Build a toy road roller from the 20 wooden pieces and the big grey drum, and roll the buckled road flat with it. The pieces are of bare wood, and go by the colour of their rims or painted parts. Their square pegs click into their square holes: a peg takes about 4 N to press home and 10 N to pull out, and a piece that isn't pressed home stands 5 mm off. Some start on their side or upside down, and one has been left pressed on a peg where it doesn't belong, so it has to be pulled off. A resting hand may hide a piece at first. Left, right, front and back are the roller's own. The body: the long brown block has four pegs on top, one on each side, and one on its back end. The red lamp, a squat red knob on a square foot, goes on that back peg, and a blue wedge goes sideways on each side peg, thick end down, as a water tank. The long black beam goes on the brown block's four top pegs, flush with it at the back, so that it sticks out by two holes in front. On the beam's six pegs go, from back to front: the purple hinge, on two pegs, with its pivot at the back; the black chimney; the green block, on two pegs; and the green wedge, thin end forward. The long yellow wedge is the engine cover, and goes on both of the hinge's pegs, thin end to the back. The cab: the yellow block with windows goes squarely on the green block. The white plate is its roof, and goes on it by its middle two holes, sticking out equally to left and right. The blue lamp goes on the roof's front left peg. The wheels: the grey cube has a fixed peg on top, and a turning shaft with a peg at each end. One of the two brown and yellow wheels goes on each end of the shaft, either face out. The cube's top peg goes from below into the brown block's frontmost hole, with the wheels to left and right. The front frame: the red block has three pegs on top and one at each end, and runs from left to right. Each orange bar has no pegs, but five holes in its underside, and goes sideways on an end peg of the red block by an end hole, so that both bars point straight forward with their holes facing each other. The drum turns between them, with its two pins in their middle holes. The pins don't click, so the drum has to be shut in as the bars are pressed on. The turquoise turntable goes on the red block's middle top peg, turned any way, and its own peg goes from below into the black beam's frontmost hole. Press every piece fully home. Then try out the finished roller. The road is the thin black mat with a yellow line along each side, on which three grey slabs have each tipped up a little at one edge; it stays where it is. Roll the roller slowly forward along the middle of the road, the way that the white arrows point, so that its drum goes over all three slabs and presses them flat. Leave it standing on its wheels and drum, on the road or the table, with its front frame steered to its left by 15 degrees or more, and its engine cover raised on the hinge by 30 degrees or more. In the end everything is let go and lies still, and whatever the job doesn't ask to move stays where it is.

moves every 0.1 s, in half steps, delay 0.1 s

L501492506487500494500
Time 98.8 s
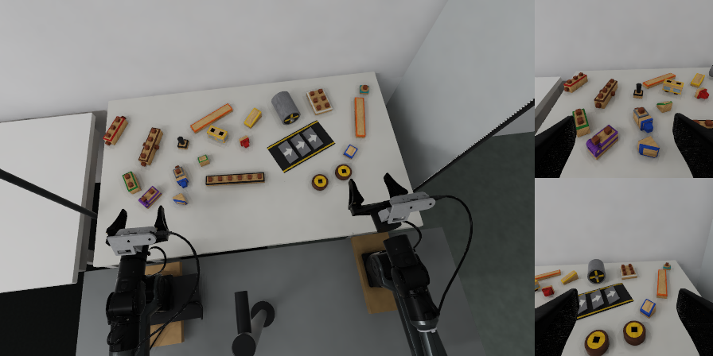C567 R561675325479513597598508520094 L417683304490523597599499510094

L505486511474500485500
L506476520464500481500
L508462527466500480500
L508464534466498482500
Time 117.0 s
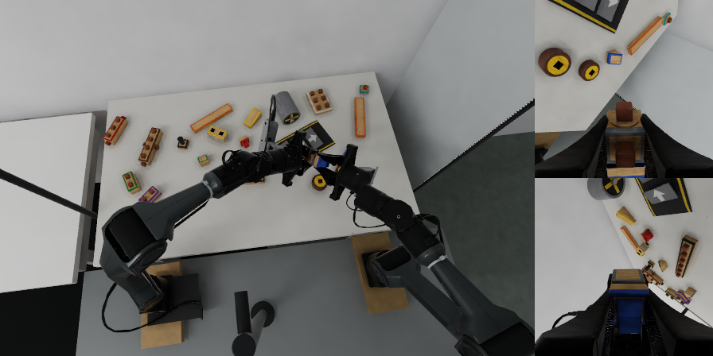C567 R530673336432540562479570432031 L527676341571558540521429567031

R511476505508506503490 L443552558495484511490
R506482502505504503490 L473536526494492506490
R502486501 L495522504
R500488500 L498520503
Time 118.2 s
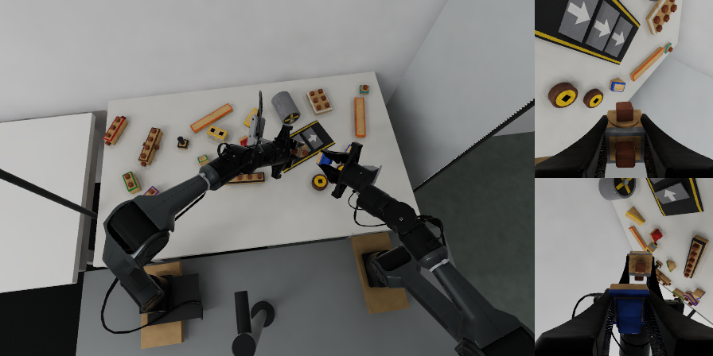C567 R531670337433536565476572435031 L519683350564563544519432570031

hold
L473506516499498504490
L449512531498494511490
L429518539496494517490
L446514527496496514490
L445510521496498514490
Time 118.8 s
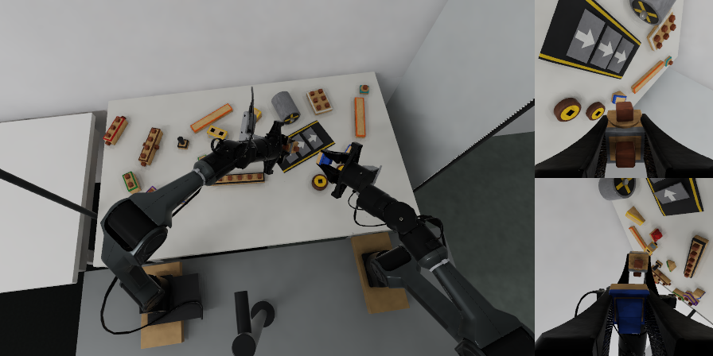C567 R531670337433536565476572435031 L511686354559567545520434572031

L439508524496498514490
L426510528496496517490
L445502521499498512490
L443500517498498513490
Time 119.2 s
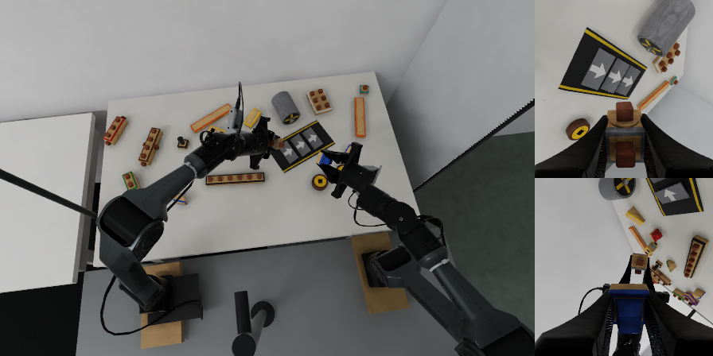C567 R531670337433536565476572435031 L500689359552572545521438576031

L436502517496498514490
L423504519495498516490
L441498514497498512490
L440496511497498512490
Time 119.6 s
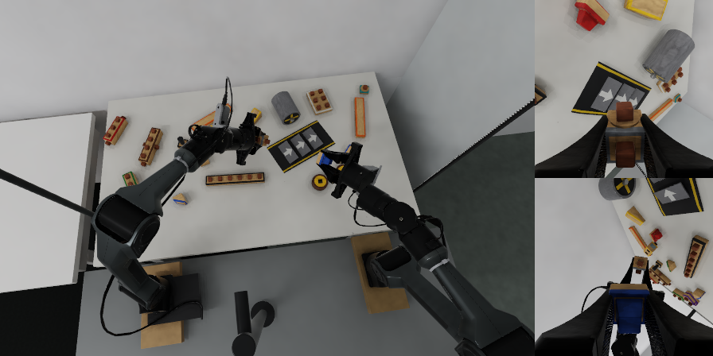C567 R531670337433536565476572435031 L488692363545578544522443579031

L432498508496498514490
L420502509492496516490
L439498505494498513490
L438502500493500514490
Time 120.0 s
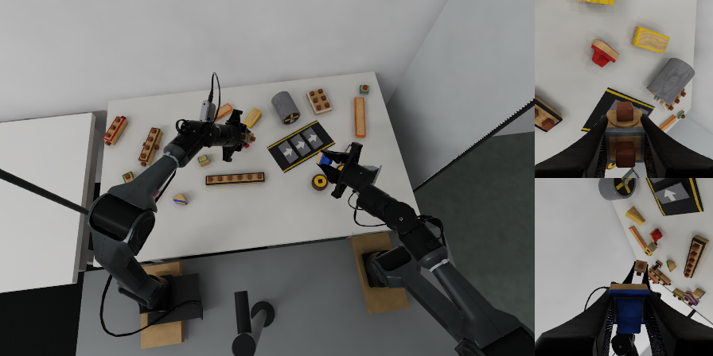C567 R531670337433536565476572435031 L478693365539581543523446581031

L431506495490500515490
L420510495489498517490
L437506494491500513490
L437510490490500515490
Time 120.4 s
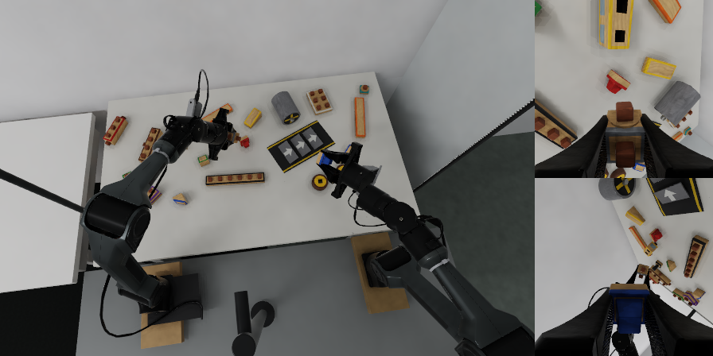C567 R531670337433536565476572435031 L467695366532586540524452584031

L430518483486500517490
L420524476482500519490
L439520476486502514490
L439526469483502515490
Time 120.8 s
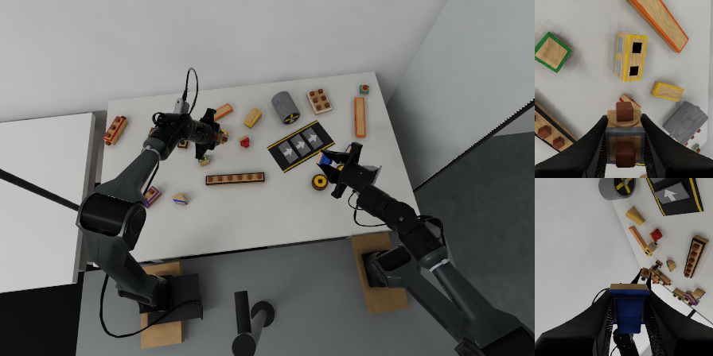C567 R531670337433536565476572435031 L456697366525589537525457587031

L436532463479504517490
L431536459477504521490
L427544452474506521490
L427552444470508521490
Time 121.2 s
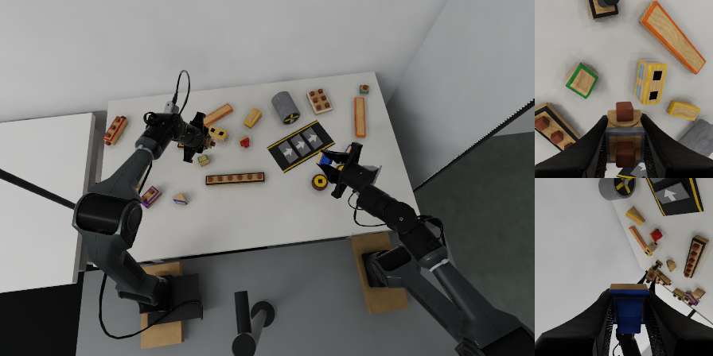C567 R531670337433536565476572435031 L447701363519593531527465590031

L439550443471508519490
L440552439469508518490
L437558432466508518490
L443554434465508517490
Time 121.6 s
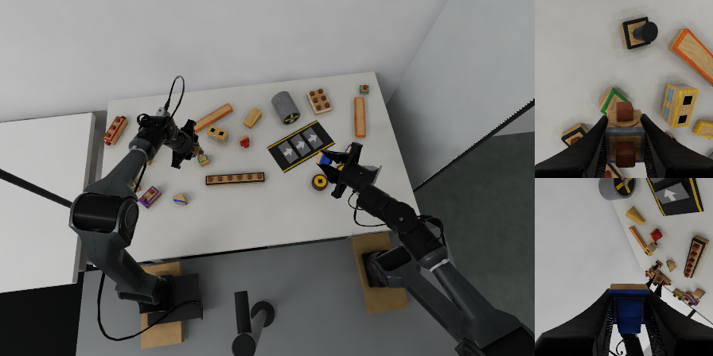C567 R531670337433536565476572435031 L437706358512597522531475592031

L446556433466508516490
L452556435467508514490
L456554435468508512490
L461548439469508511490
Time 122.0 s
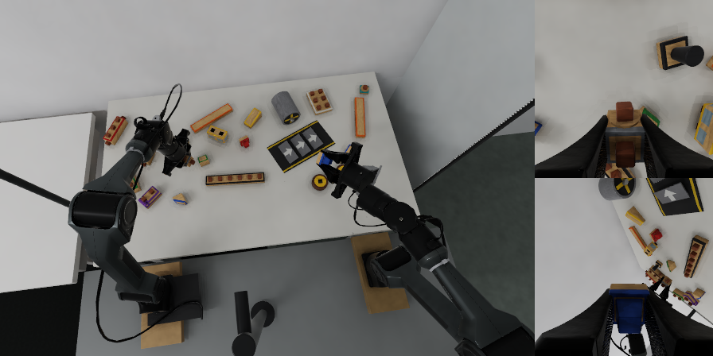C567 R531670337433536565476572435031 L430712352506599513534486593031

L471538445472506510490
L480538453476504508490
L486538460480504506490
L489538462482504505490
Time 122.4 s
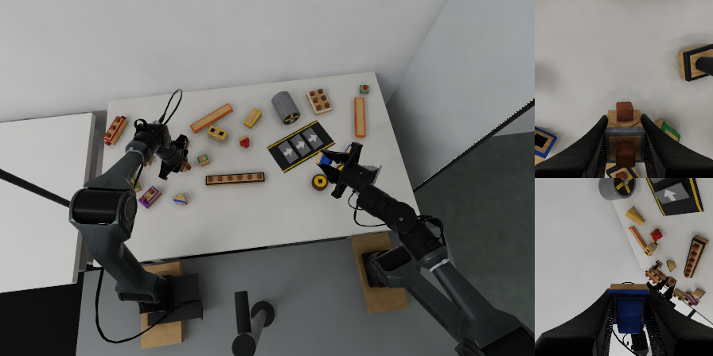C567 R531670337433536565476572435031 L427716349503600507536492593031

L492538466482504505490
L492536468483504503490
L492534468483504503490
L493534467483504503490
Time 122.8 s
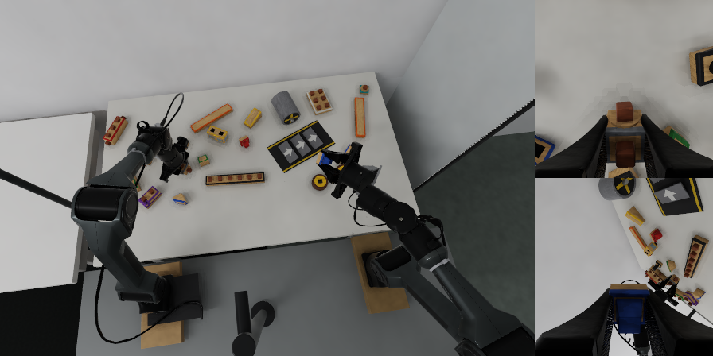C567 R531670337433536565476572435031 L427720349503600507536492593031

L494528465483504503490
L494524465483504503490
L494520465483504503490
L494518465483504503490
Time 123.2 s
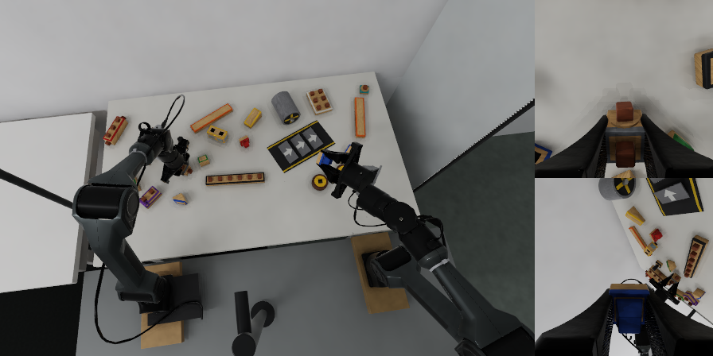C567 R531670337433536565476572435031 L427721349503600508536492593031

L494518465482504505490
L494518465482504505490
L494514470485504505490
L495508478489502502490
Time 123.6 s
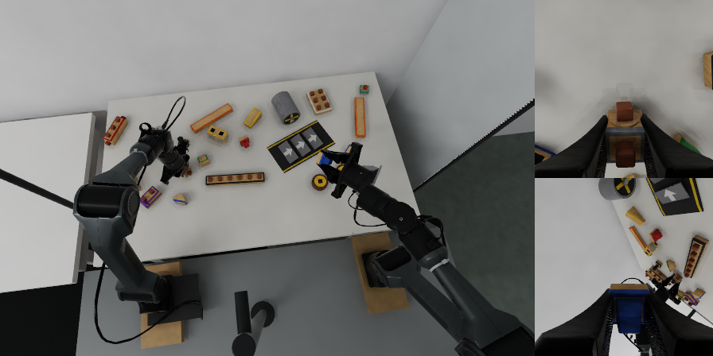C567 R531670337433536565476572435031 L426722348502600505537495593031

L497504486494500501490
L500502493
L499500494
L499500494
L501500496
L501500496
L501502496
L499500497
hold
R477512499492490494490
R451526499482480488490 L502500501
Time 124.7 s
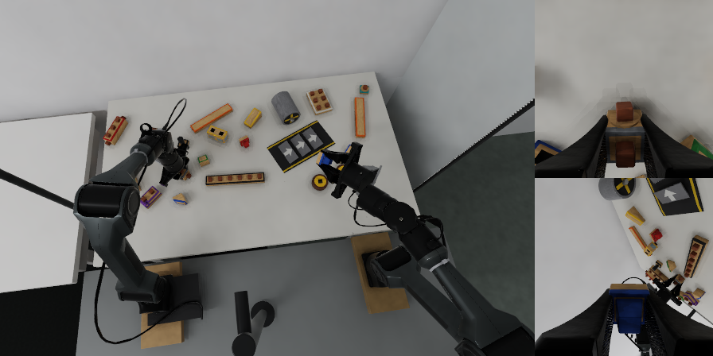C567 R531670337433536565476572435031 L426723346501600502537498593031

R434538495473472482490
R432554491468470479490
R439560486467472478490
R445564485468474476490
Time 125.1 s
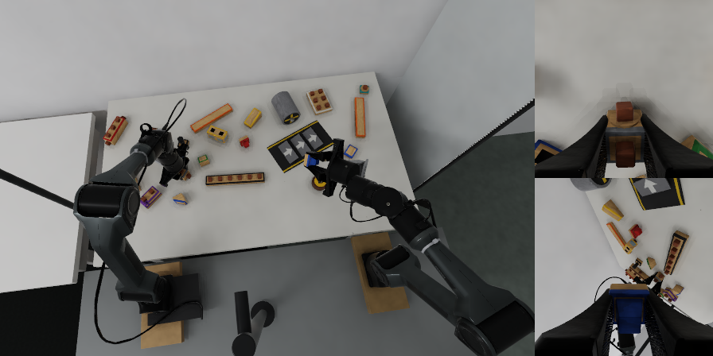C567 R521677337430553548494563423031 L425723345501600501537499593031

R453562484469476475490 L501500506503502499519
R459566482467478474490 L500500507503502499519
R469568482468480472490 L500472507503500499516
R474570481468482469490 L497444508
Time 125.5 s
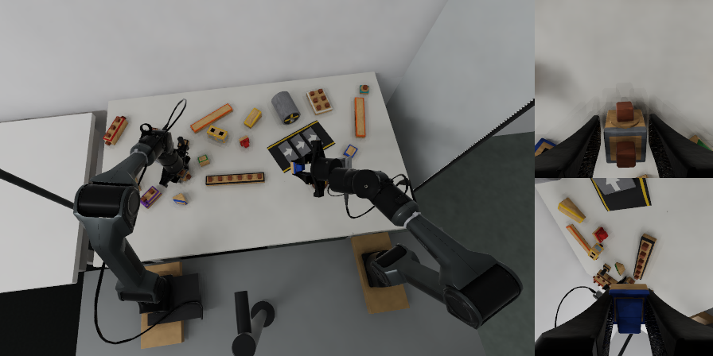C567 R514685336433567531511551415031 L425723345501600500537499593048

R483570482469484467490 L498420506
R488570482470486466490 L498404506
R498570482473488465490 L498430506
R503572481473490465490 L497458505
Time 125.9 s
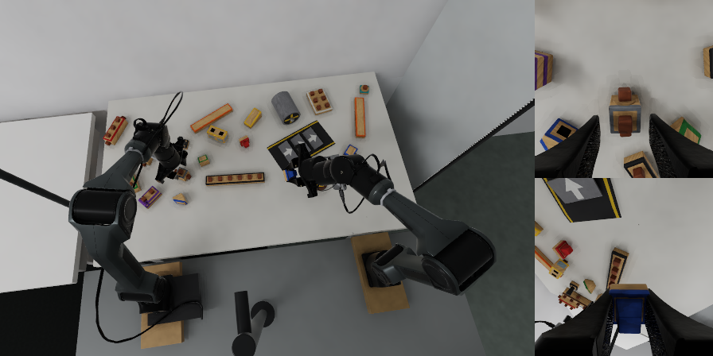C567 R511697335445582514527534410031 L426713345501600500537500593048

R512572482473492461490 L498480506
R517570482474492459490 L497486508
R523568484477494459490 L499486509
R527564484480496461490 L499486509
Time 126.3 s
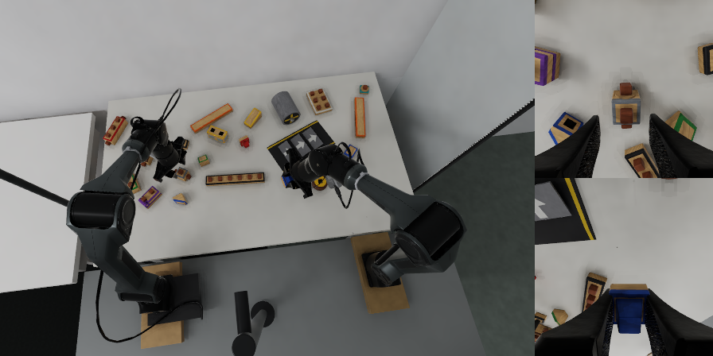C567 R511710334464593500538514408031 L426711345501600499537500593048

R527546484485498468490 L499488509
R527538484487500477490 L498490506
R525530483489500483490 L499496502
R524526482490500486490 L500498500
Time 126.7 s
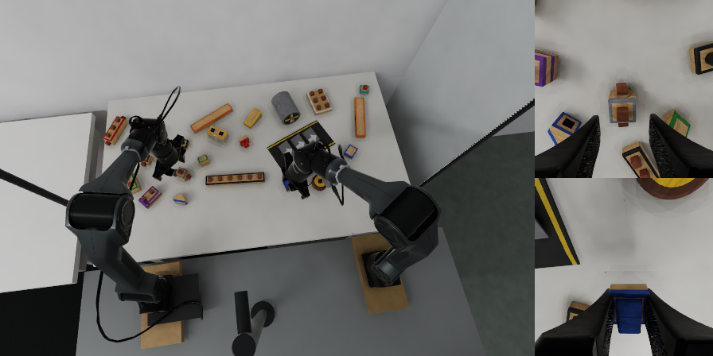C567 R512718334476597494540505409031 L425710346501600501537498593048

R519520482493500488490
R517516482496500492490
R514512486496500495490
R517512485496502495490
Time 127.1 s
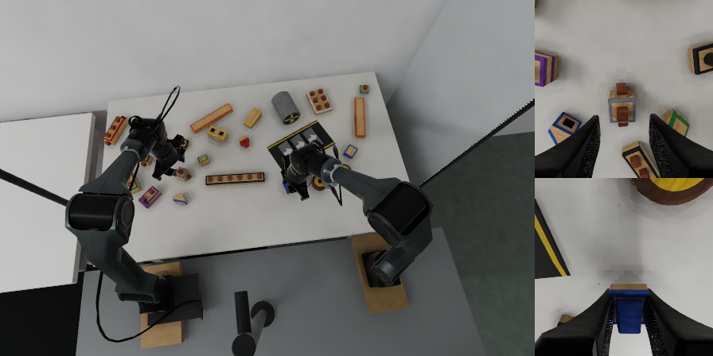C567 R512721334478597494541503409031 L425709346501600501537498593048

R519516482494500494490
R520516480494500494490
R519514482494500494490
R518508481493500496490
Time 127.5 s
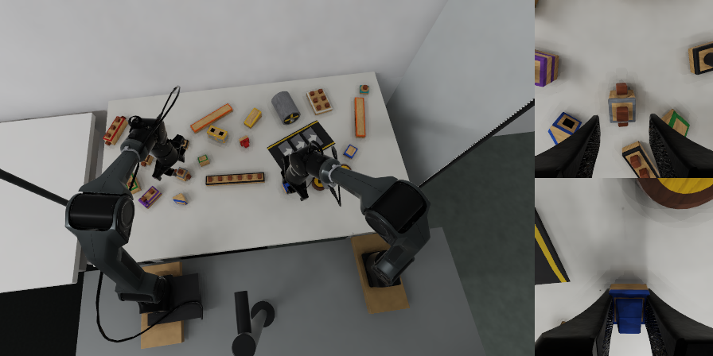C567 R512724335479598494541503409031 L425709346501600501537498593048

R518504481493500496490
R519500479493502496490
R519500479493502496490
R519500479493502496490
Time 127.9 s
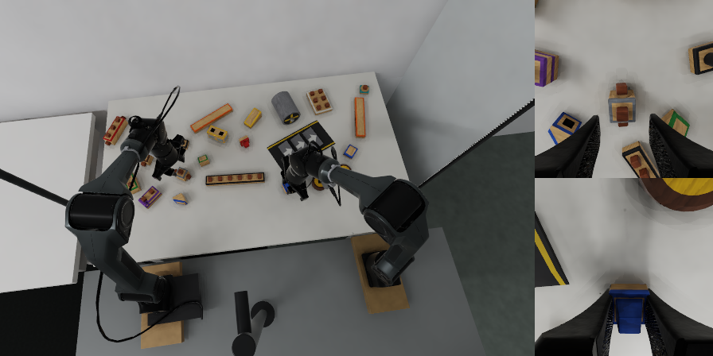C567 R512724335479598494542503409031 L425709346501600501537498593048

R519500479493502496490
R518500481493502496490
R515500484495502497490
R510500488
R508500491
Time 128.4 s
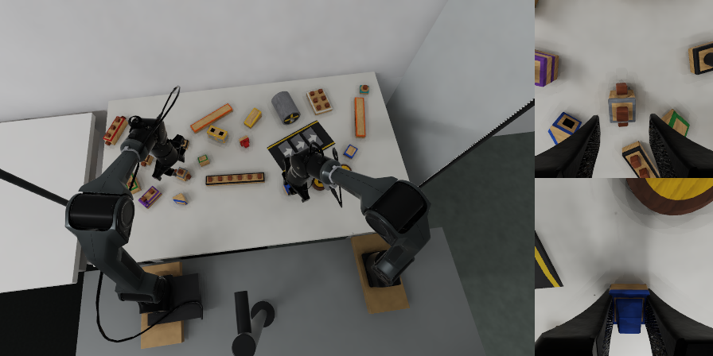C567 R513724333479598493542503409031 L425709346501600501537498593048

R506500494
hold
hold
hold
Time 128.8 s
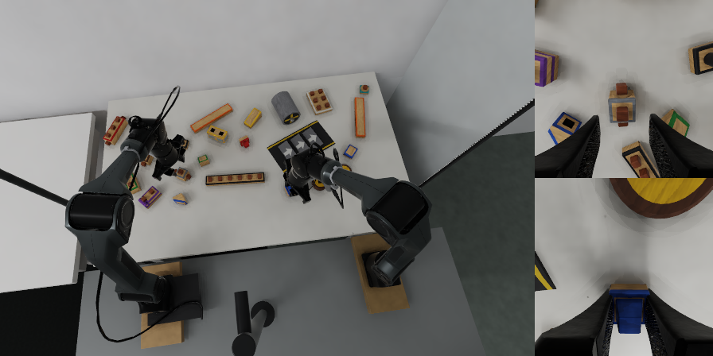C567 R514724332480598492541501409031 L425709346501600501537498593048

hold
R499498502500500500519 L499496512503516499500
R499498502500500500519 L498492521507530500500
R502472504500502500516 L499488531509542501500
R504444508 L500488536512546501500
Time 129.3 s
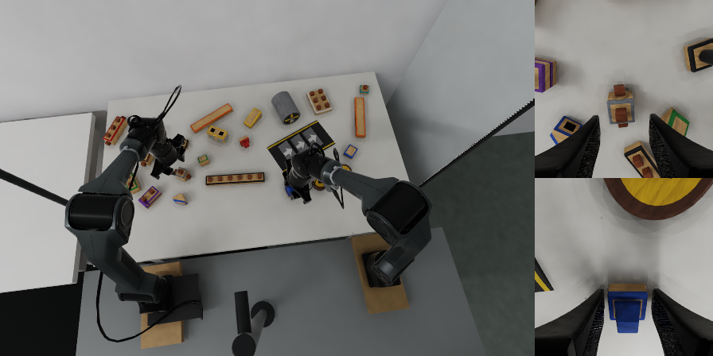C567 R515724332481598491541500409048 L425709347501600502545497589048

R508420510 L501490539512546501500
R508410513 L501494539511546502500
R507436512 L500494540511546502500
R503466509 L500496543512548503500
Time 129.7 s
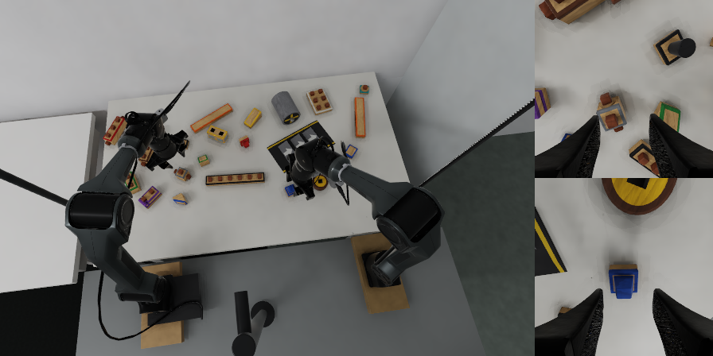C567 R516713332480597490539499408049 L425706351502600506566494574048

R499486509 L497496544512546503500
R497492512 L499498545514546504500
R497492512 L499500545514544504500
R498494511 L500500543514544504500
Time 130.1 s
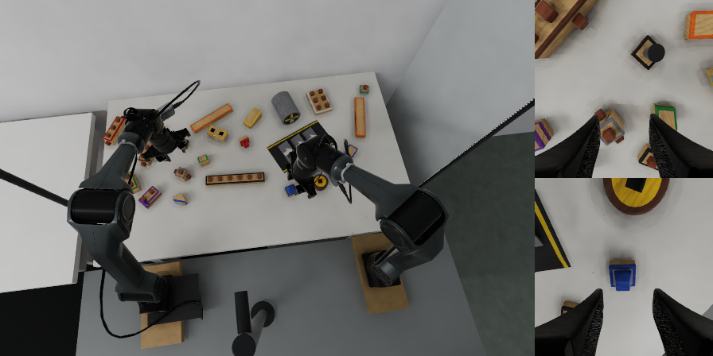C567 R516711332480598491540499408049 L424706356502599510583492555048

R498498506 L499502542514540504500
R498498503 L500502540514538504500
L500502540514534504500
L501502539514532504500
